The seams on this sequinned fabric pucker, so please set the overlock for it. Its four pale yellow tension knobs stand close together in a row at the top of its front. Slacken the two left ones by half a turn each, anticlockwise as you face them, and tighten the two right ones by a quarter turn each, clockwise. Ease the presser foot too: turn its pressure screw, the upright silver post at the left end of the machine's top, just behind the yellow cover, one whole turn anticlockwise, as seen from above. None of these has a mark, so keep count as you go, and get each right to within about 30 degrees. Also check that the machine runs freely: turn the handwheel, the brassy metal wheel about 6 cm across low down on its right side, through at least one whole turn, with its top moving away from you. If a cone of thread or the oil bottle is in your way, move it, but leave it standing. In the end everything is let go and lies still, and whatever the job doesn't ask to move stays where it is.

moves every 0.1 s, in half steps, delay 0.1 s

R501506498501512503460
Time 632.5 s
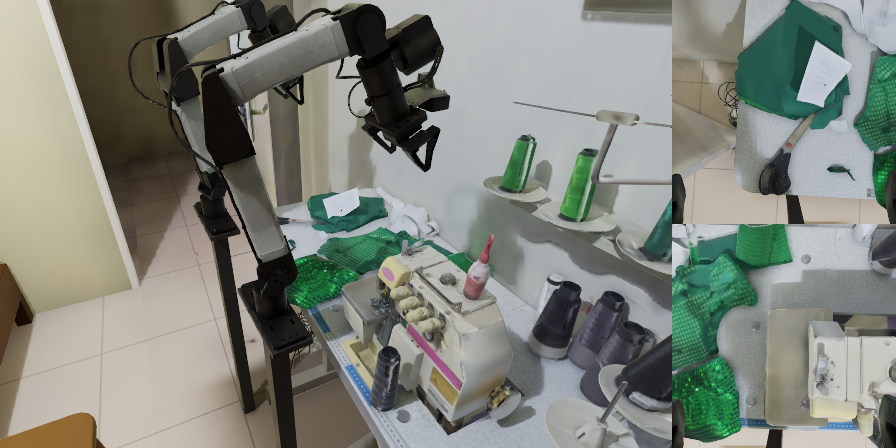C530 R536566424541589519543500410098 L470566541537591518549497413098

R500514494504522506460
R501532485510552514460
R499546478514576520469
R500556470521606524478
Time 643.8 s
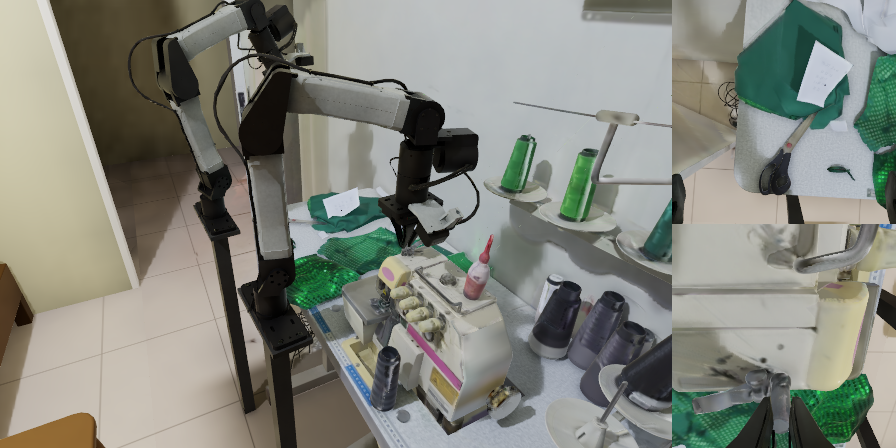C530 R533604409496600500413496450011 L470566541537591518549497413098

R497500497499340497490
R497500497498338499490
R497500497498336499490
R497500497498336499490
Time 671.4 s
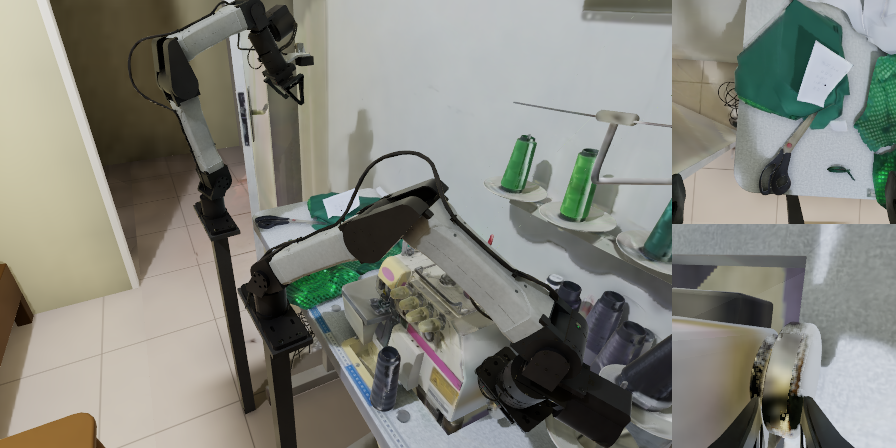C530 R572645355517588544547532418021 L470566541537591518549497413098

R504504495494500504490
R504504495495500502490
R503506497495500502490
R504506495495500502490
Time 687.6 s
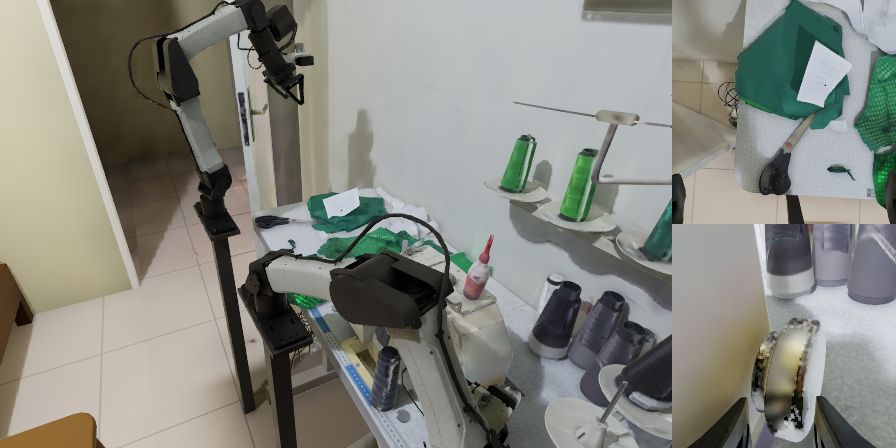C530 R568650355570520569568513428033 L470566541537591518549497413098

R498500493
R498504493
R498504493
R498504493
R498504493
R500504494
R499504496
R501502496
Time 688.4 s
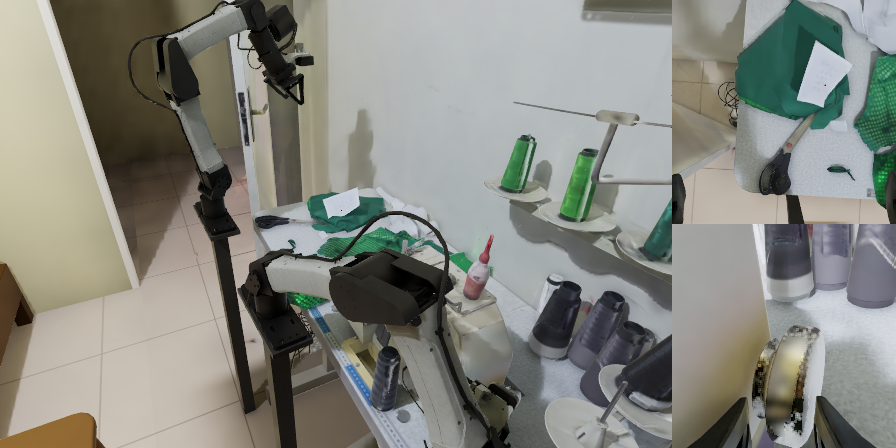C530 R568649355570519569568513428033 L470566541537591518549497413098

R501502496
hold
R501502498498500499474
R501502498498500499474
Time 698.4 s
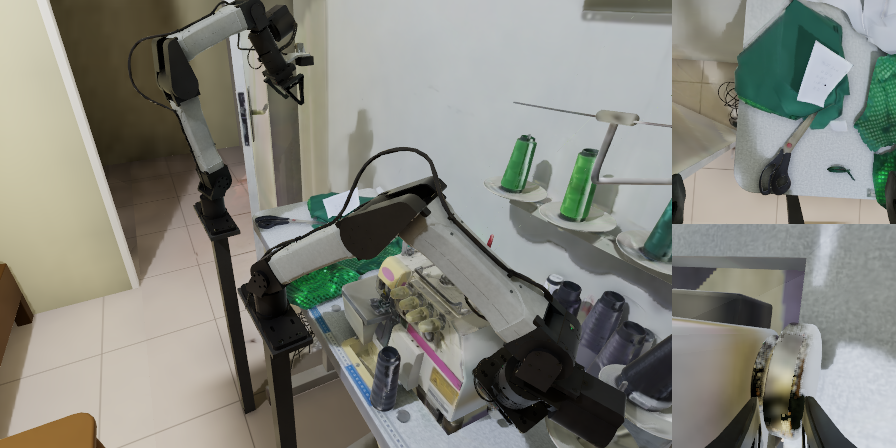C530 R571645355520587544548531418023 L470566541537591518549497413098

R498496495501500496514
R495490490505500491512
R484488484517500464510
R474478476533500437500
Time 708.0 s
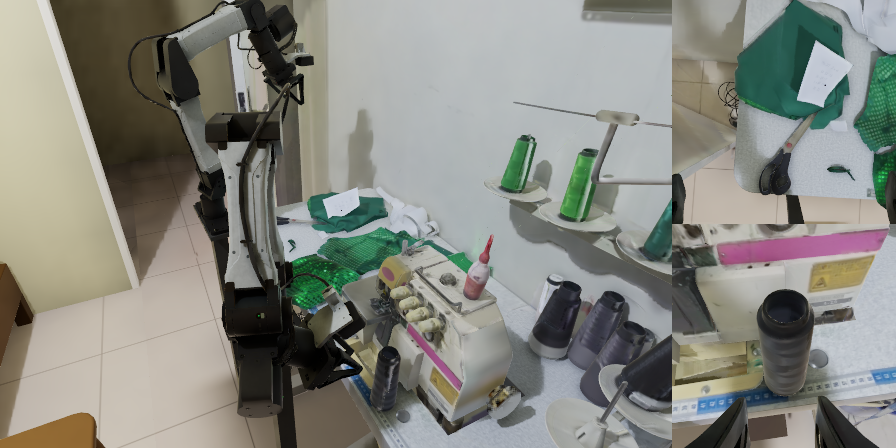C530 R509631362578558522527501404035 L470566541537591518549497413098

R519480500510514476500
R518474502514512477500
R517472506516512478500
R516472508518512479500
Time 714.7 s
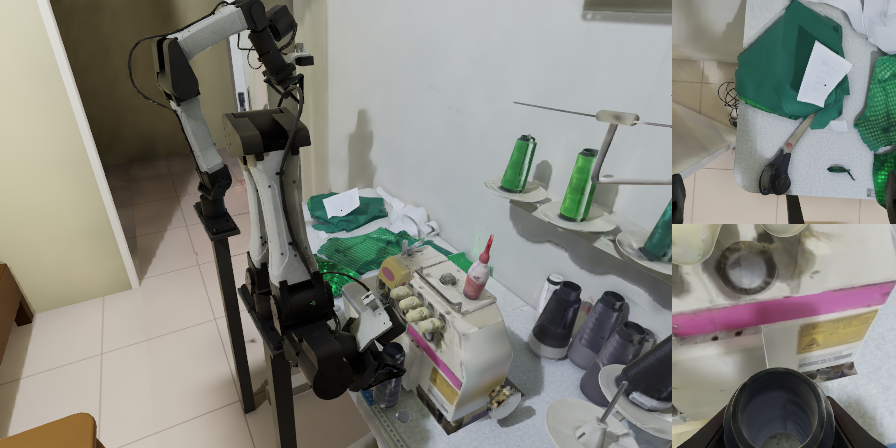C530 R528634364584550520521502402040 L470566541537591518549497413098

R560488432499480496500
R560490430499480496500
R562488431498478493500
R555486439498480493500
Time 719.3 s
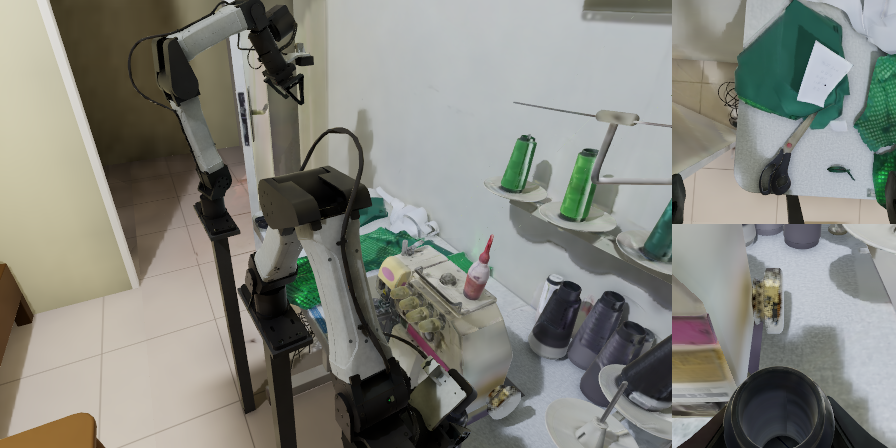C530 R547639341580547537540503409040 L470566541537591518549497413098

R494512500499502504528
R492502499500502506518
R491488501
R489468496
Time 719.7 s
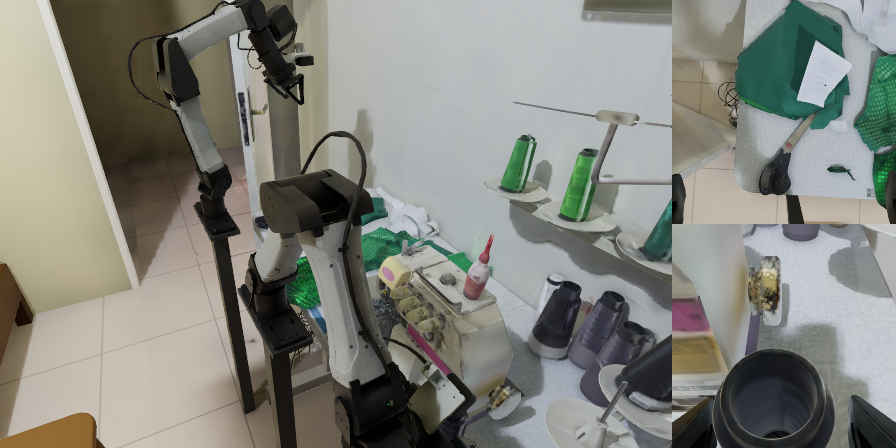C530 R547642341580548536540501408067 L470566541537591518549497413098

R485450495
R481424489
R477398481
R474380478
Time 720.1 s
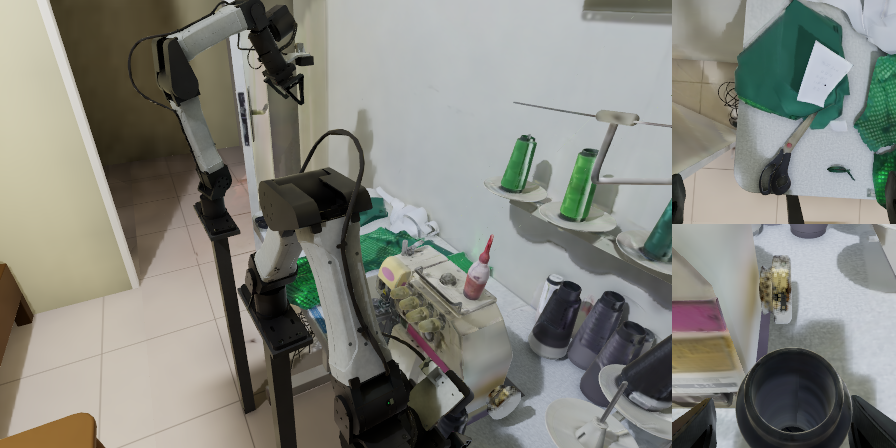C530 R546639341579549538541505409067 L470566541537591518549497413098

R470376483501502498500
R467390503523510506500
R464402519545520516500
R460416543579536528500
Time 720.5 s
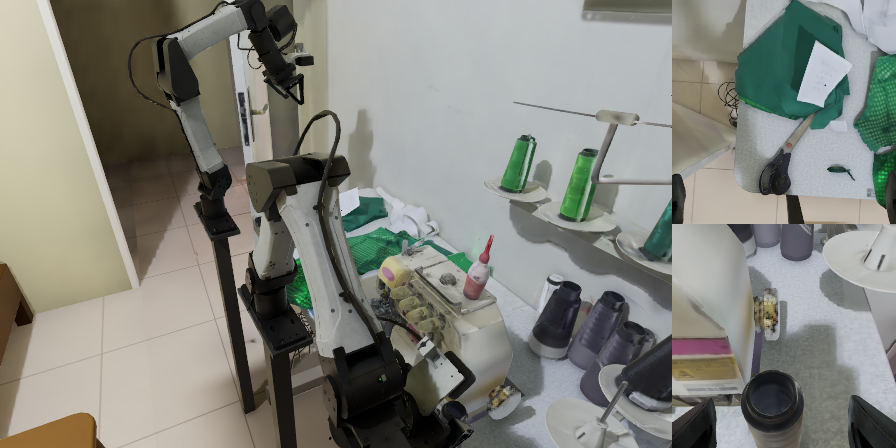C530 R542625338579549537538508408067 L470566541537591518549497413098

R459420556604550534500
R460424565623560541500
R460430571637566544500
R466438567642566550500
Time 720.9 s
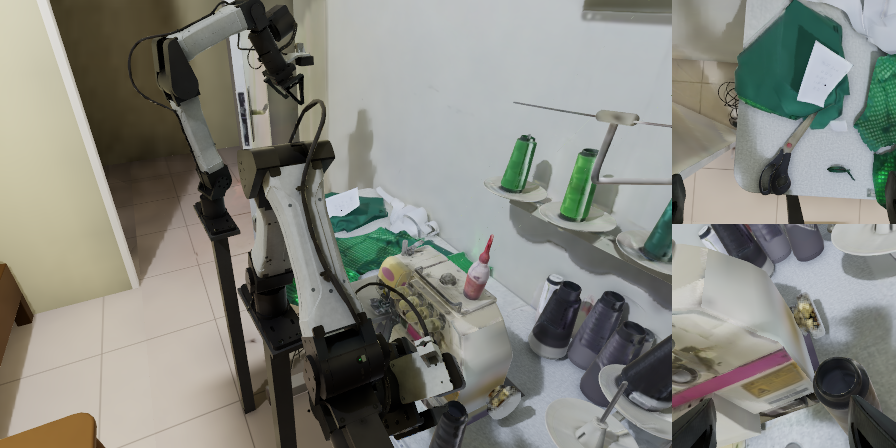C530 R536621345579547540514551415067 L470566541537591518549497413098

R470444562643564552500
R475450555643560557500
R475456553645556557500
R475460553645554559500
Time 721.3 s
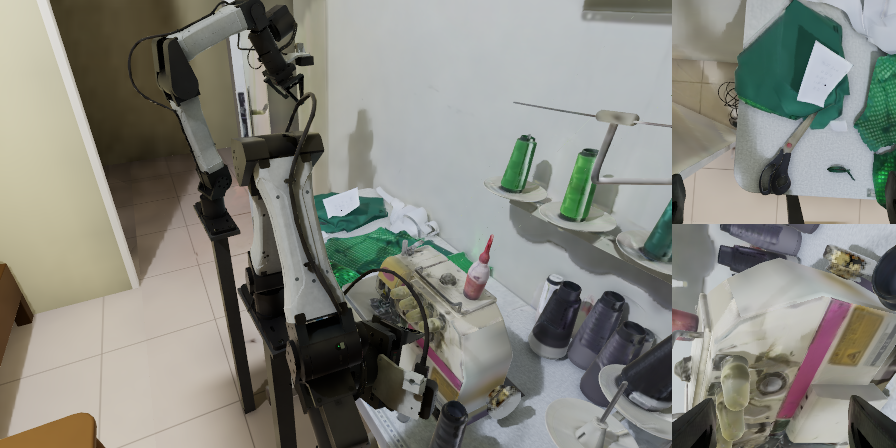C530 R530620355579540546474590466067 L470566541537591518549497413098

R475462555645554559500
R475462553645554559500
R478462552640554560500
R480464550616548545500
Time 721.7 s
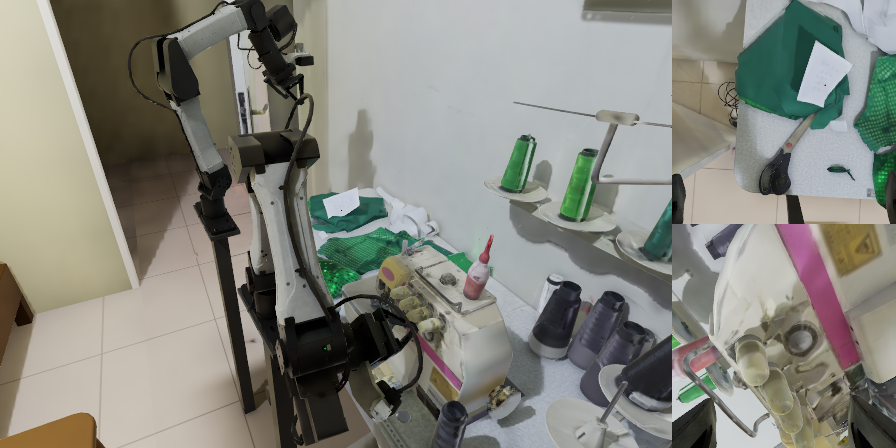C530 R526620365580532551446576536067 L470566541537591518549497413098

R482468553591544532500
R484472552540536506500
R487476550498530487500
R490480545468526472500
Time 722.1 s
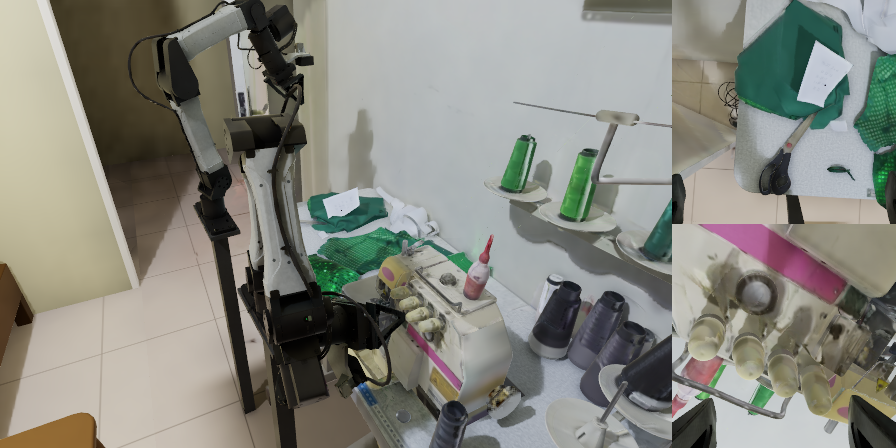C530 R521618377584526547446546571067 L470566541537591518549497413098

R492484540451522464500
R499482521456516468500
R504480506465512473500
R508476490481508481500
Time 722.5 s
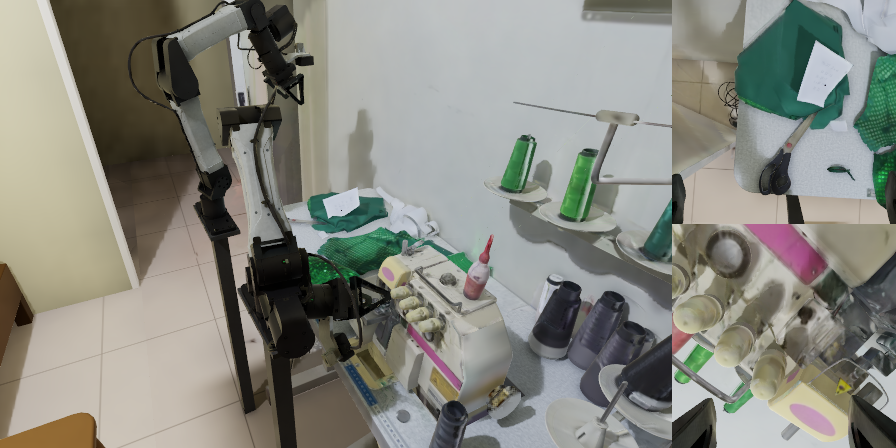C530 R519619387591524532460566564067 L470566541537591518549497413098

R506478489490504486500
R505478491497500490500
R503482497499498491500
R503482499498498493500
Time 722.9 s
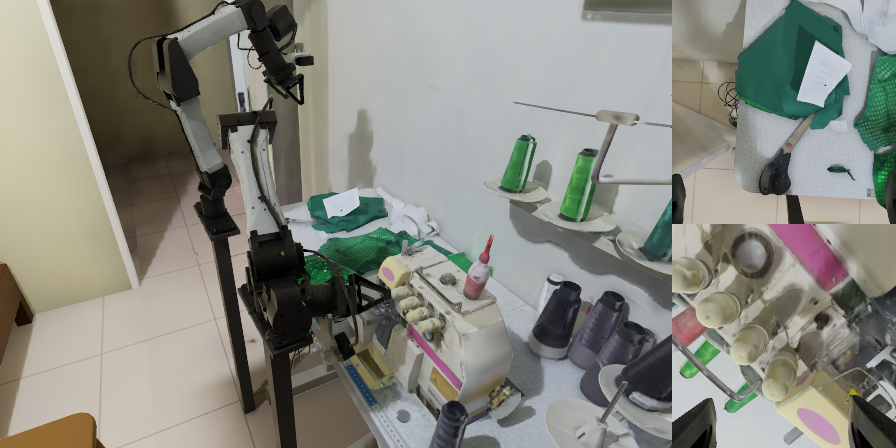C530 R519618386593522528465570562067 L470566541537591518549497413098

R503480499496498492500
R503482499496498492500
R503486499496498494500
R501492498
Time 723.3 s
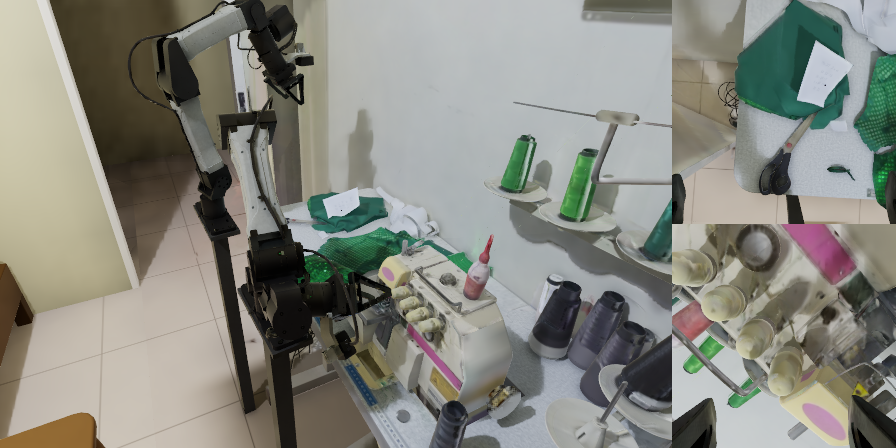C530 R520617386594520529466571561067 L470566541537591518549497413098

R501496498
hold
hold
hold
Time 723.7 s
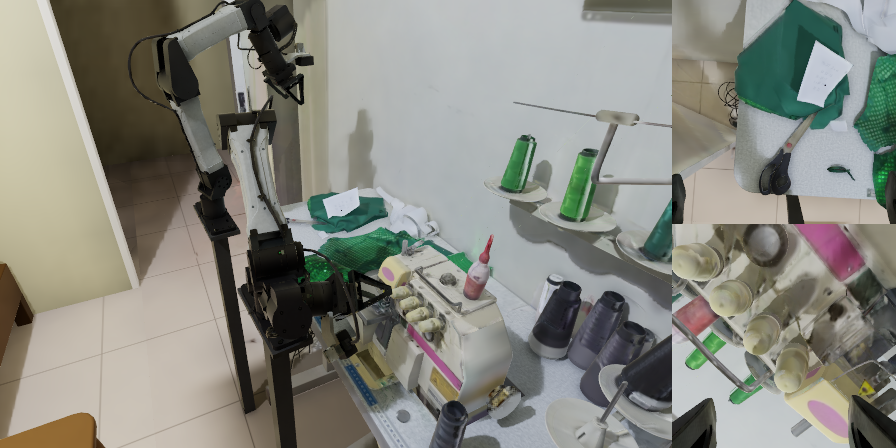C530 R520616385594519529467572561067 L470566541537591518549497413098

hold
R501502498500500500461
R500502500500500500461
R501502498500500500479
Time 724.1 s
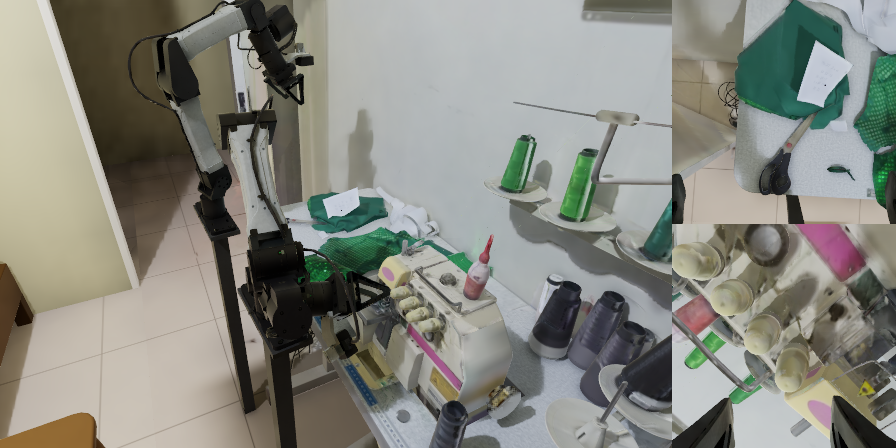C530 R520616385594519529466572560039 L470566541537591518549497413098

hold
hold
hold
R508500503501498503500
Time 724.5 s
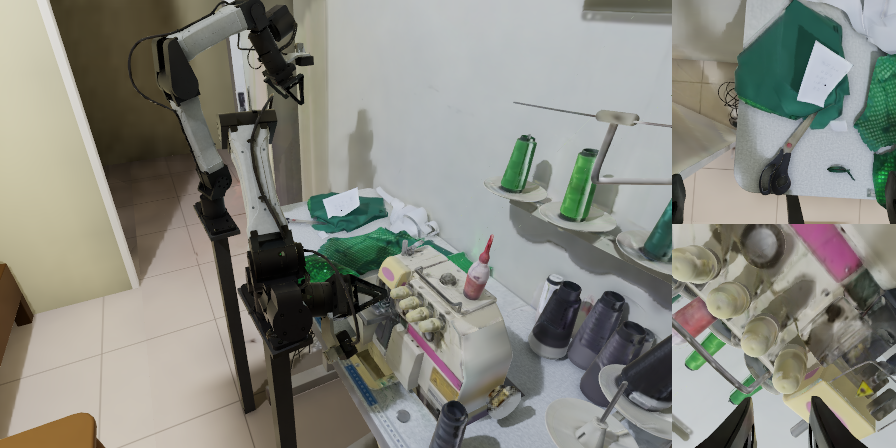C530 R520617385594519529466571561029 L470566541537591518549497413098

R513502507505494504500
R520506509508490507500
R520514509514490509500
R521516507513492511500
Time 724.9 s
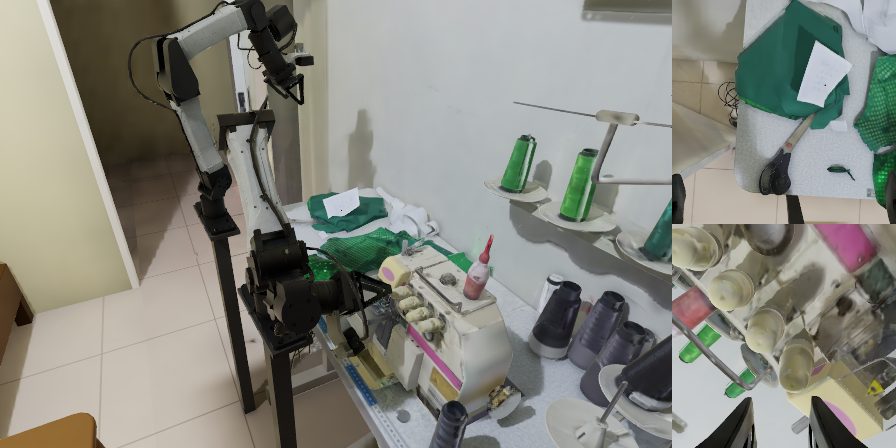C530 R522615387592518535463572559029 L470566541537591518549497413098

R518516502511494512500
R515512501505498510500
R515512499506498508500
R516510497506498508500
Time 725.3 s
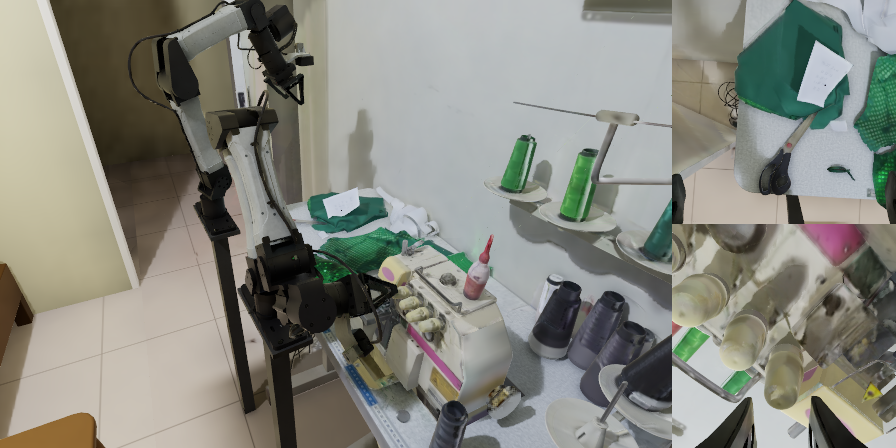C530 R525616389589519542457567561029 L470566541537591518549497413098

R515512499507498509500
R510510495504500508500
R507506492500502506500
R505506491498504506500
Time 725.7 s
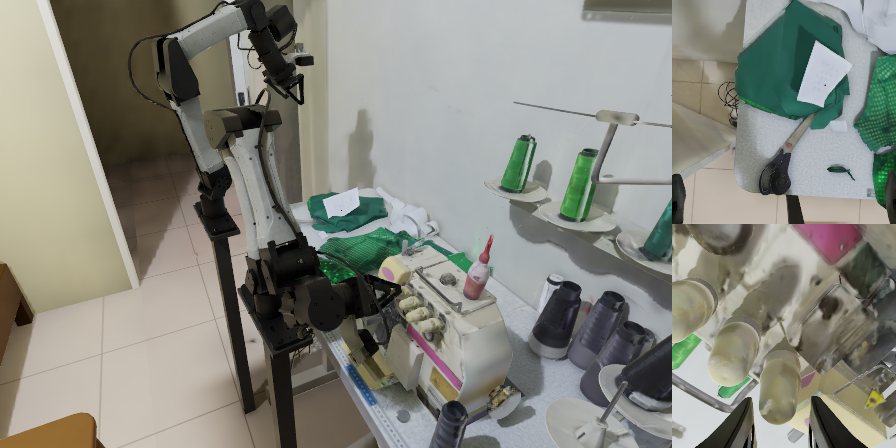C530 R526617389587519545454564562029 L470566541537591518549497413098

R504508495500504506500
R501508496500504506500
R501508496500504506500
R501508498501504504500
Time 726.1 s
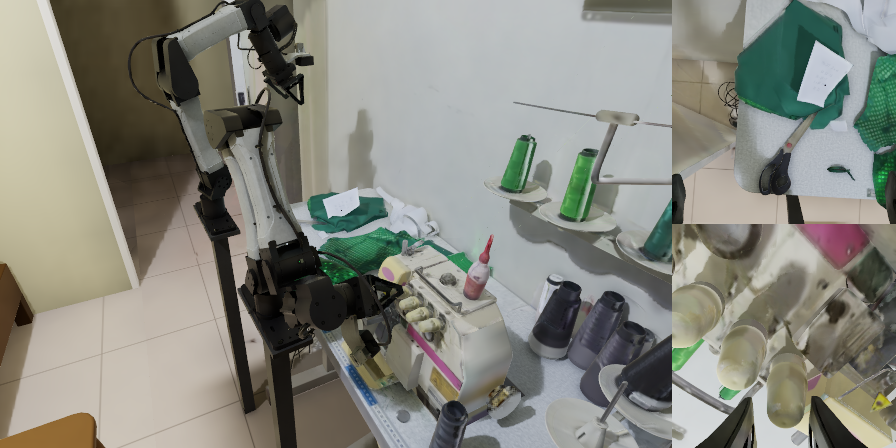C530 R527617389587520544454564562029 L470566541537591518549497413098

R500506500
R500504500
R499504504
R496504505
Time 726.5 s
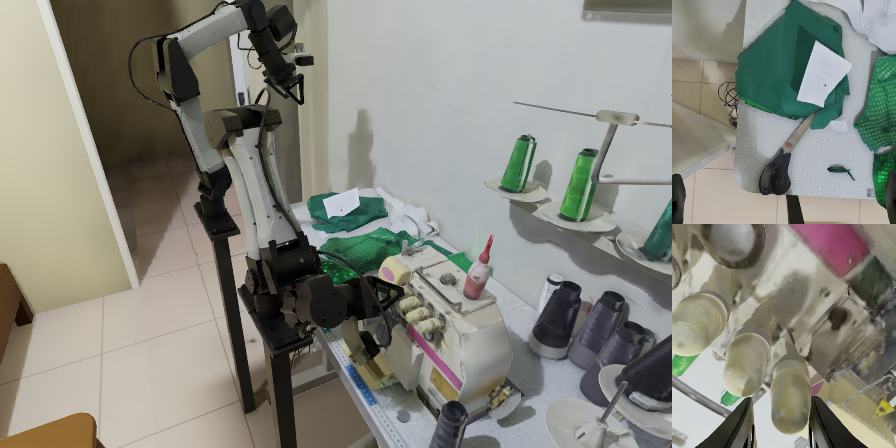C530 R527617388588521543454564562029 L470566541537591518549497413098

R496504505
R499502502
hold
hold
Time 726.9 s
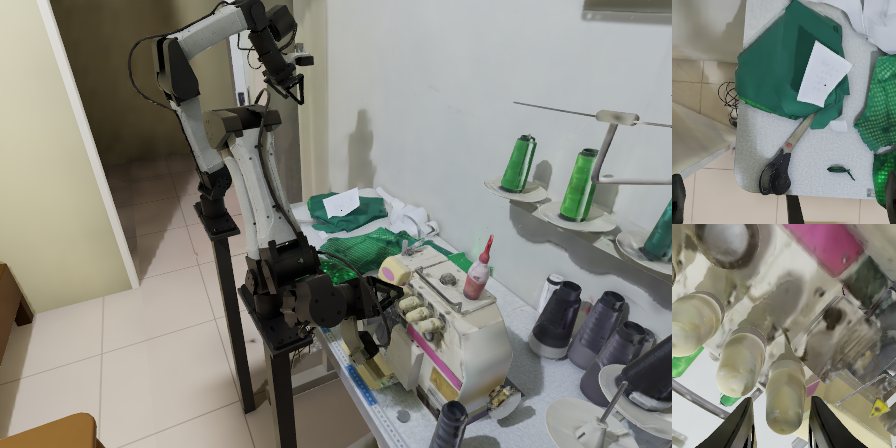C530 R527618388588521543454563562029 L470566541537591518549497413098

hold
hold
R499500502496498499479
R499502502492496497479
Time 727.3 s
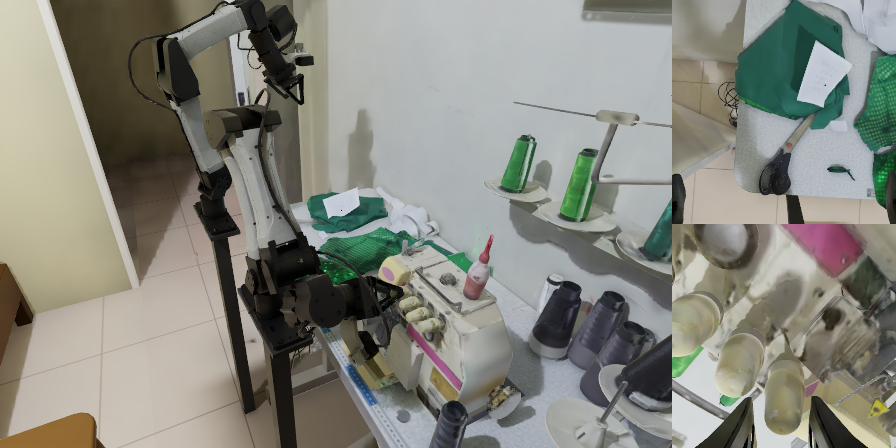C530 R527618389588521543454563562024 L470566541537591518549497413098

R499500502452490479489
R499500502414482461490
R499500502383476446490
R499500502367472439490
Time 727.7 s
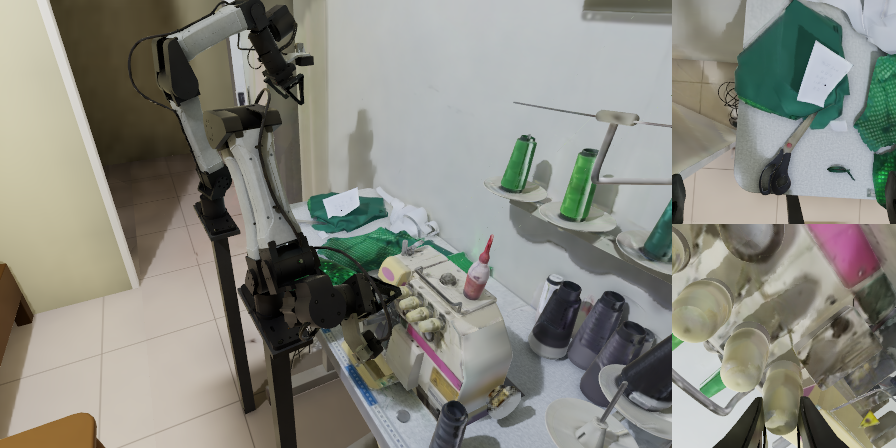C530 R527618388588522542459580544018 L470566541537591518549497413098

R499500502357470435490
R499500502354470434490
R499502502354470434490
R499502502354470434490
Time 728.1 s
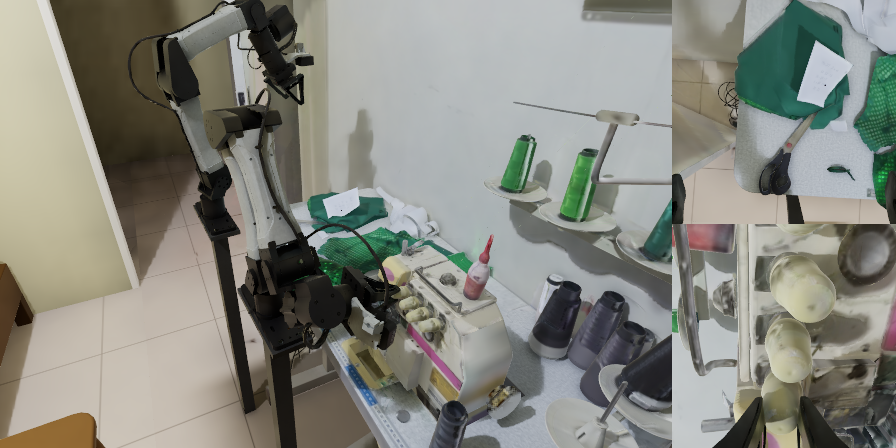C530 R527618387589522540485597479018 L470566541537591518549497413098

R500502500352470433490
R500502500351472435490
R500502500353472436490
R500504500351472435490
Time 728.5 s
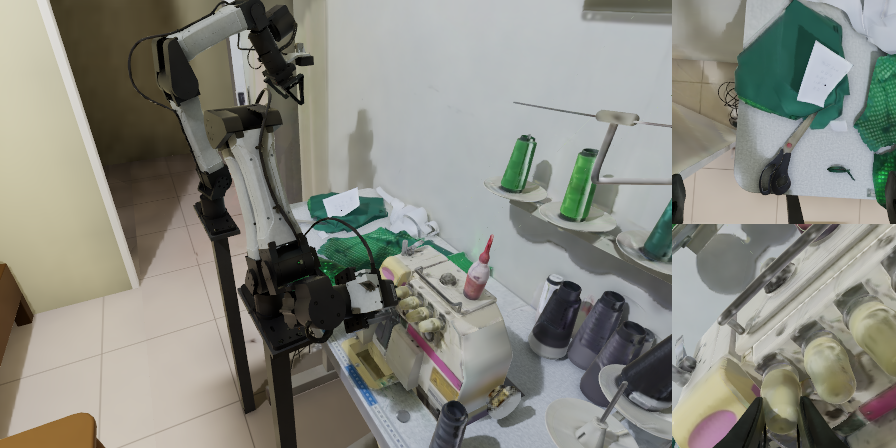C530 R528616386591520537519560422018 L470566541537591518549497413098

R502504501349472435490
R502504501349472435490
R503502499349472435490
R503502499347472434490
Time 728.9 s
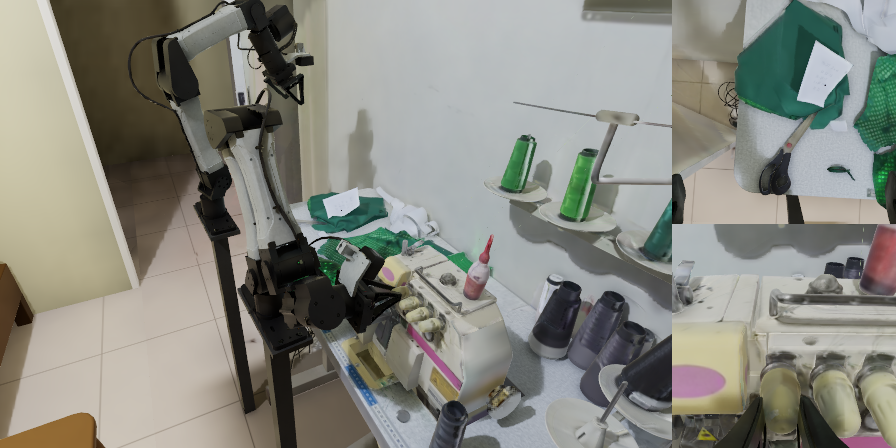C530 R528615387592517537539489408018 L470566541537591518549497413098

R503502499387480452490
R503502499428488470490
R503502499459494484490
R503502499475496491490
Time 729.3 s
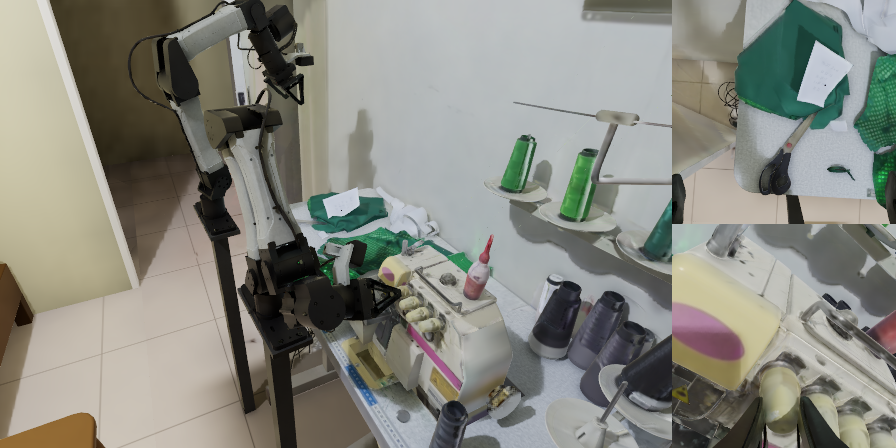C530 R528614388592514538538439430018 L470566541537591518549497413098

R503502499484498497490
R503502499490498499490
R503502499494500500490
hold
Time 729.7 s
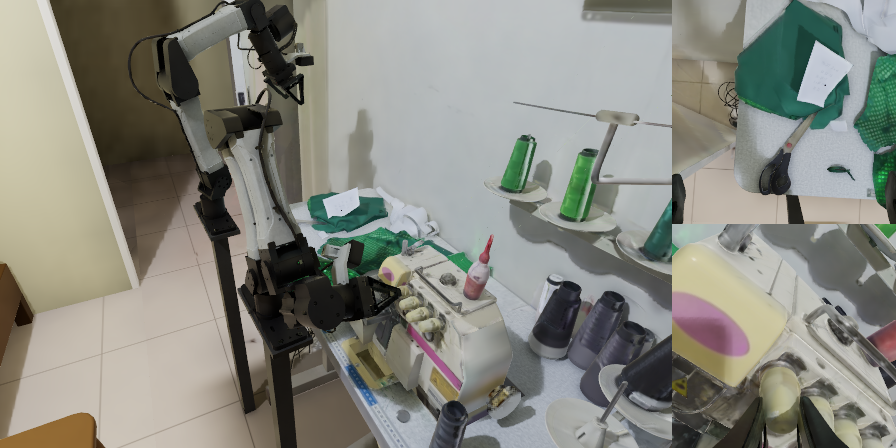C530 R528614388592514538537433435018 L470566541537591518549497413098

hold
hold
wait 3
R497500497494504500514
R492500493492506499511
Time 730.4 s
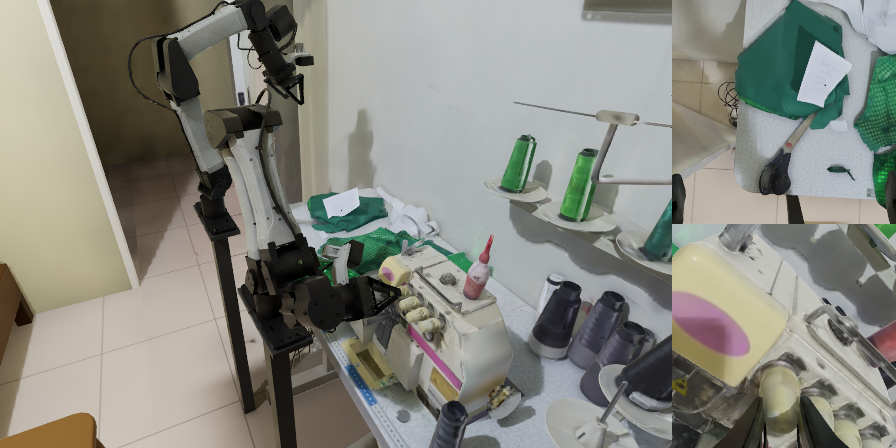C530 R528614388592514538537433435019 L470566541537591518549497413098

R479498488487514495508
R465498486489520494500
R464500481493522495500
R468500482499516497500
